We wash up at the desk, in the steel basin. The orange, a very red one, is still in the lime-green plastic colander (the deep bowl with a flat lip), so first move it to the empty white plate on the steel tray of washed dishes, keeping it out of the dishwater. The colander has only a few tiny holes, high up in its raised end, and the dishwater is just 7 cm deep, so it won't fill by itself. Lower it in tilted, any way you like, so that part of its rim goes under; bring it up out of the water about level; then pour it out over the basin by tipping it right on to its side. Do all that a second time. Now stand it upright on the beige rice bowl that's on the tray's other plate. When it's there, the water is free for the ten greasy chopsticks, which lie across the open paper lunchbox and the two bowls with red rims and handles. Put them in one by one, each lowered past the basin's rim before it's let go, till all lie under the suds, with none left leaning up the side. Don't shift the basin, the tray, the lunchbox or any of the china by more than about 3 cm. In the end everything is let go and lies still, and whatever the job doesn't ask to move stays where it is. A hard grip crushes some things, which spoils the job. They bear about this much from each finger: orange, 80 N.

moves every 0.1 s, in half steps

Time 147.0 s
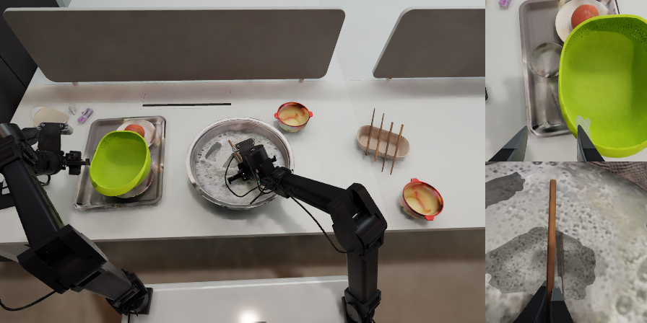C557 R505713379467570564588498548005 L386675361505580560600497497043

hold
hold
R500488500500500500522
R500476498500500500522
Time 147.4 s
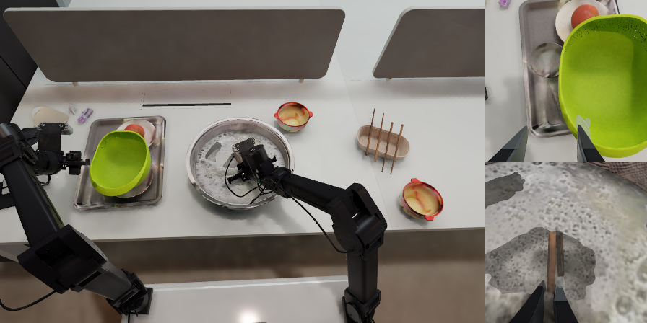C557 R505713379467570563588498548017 L386675361505580560600497497043

R518456498498500500516
R535436501
R546428503
R554434503500502500500
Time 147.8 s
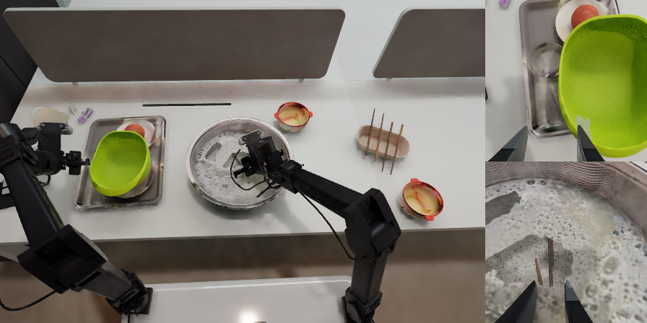C557 R511702380467570564588499547026 L386675361505580560600497497043

R555446501498502498500
R560452504498504498500
R564460505498506498500
R569466506498508500500
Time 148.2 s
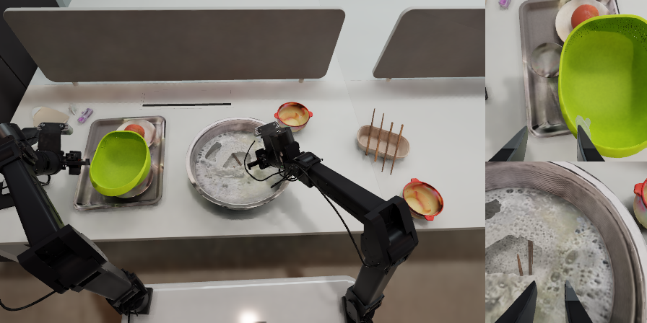C557 R522694381471570565590498543026 L386675361505580560600497497043

R571478510496510501500
R573488509496510499500
R575498509494512499500
R575498509496512499500
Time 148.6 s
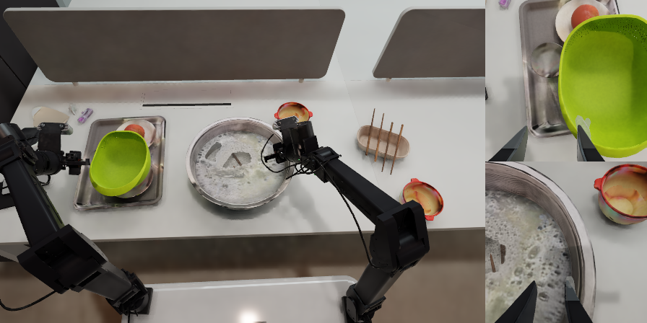C557 R536692384477572566594499535026 L386675361505580560600497497043

R573498509496512501500
R573498509496512501500
R573500509494512501500
R573500509494514501500
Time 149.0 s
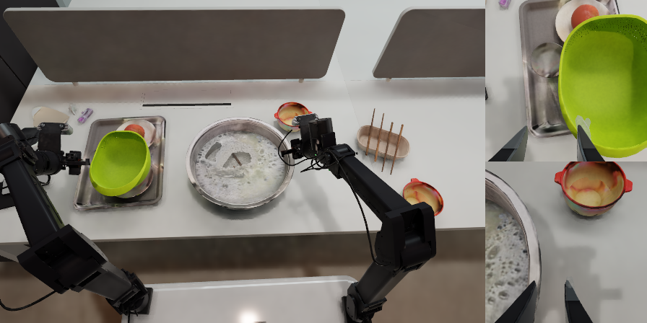C557 R549693387482573566596500526026 L386675361505580560600497497043

R571500510496514501500
R570498510496512501500
R572500511496512501500
R572502511496512501500
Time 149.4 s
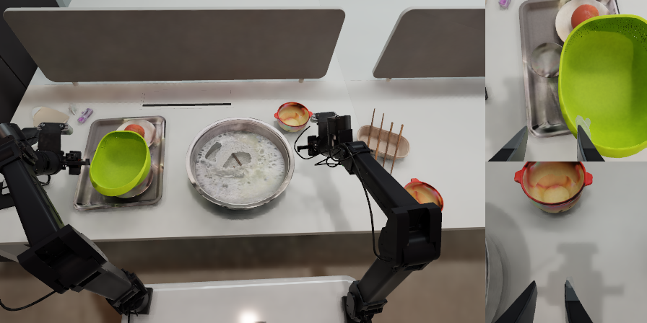C557 R565693390490574566599500515026 L386675361505580560600497497043

R572508511496512499500
R570508512494512501500
R572506511494514501500
R572506511494514501500
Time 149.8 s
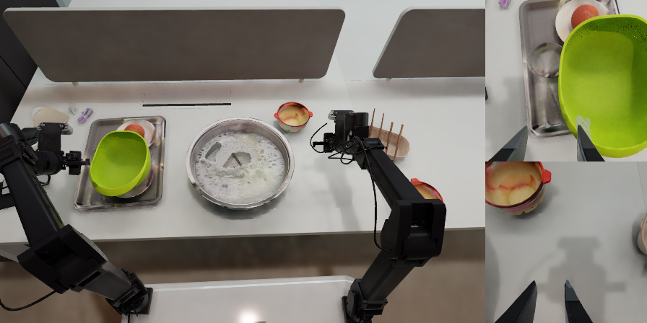C557 R579695392497576565600500505026 L386675361505580560600497497043

R571508510496512501500
R571508510496512501500
R572508511494512501500
R570506514494512501500
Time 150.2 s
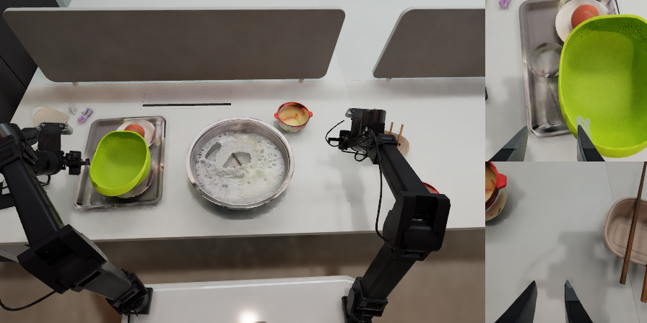C557 R592696395502577563600500496026 L386675361505580560600497497043

R570508512494512501500
R570508510496514501500
R571508510496514501500
R571508510494514501500
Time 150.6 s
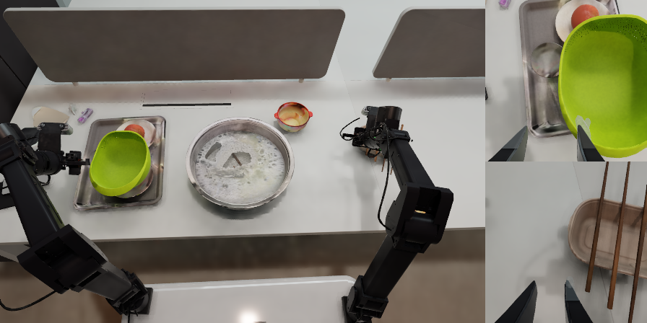C557 R607698398509579561599500485026 L386675361505580560600497497043

R573506509494514501500
R573508509494514501500
R573508509494514501500
R573508509494514501500
